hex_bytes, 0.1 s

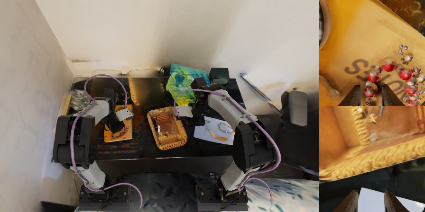R 146 781 380, -27 96 -5, -1 5 100, 25. L -195 859 388, 8 100 5, 63 -1 -78, 20. Camera 893, 1 86 52, 100 -1 0

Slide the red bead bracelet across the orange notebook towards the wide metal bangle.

8547F782F81280A7B2B68800800800800800800CCE
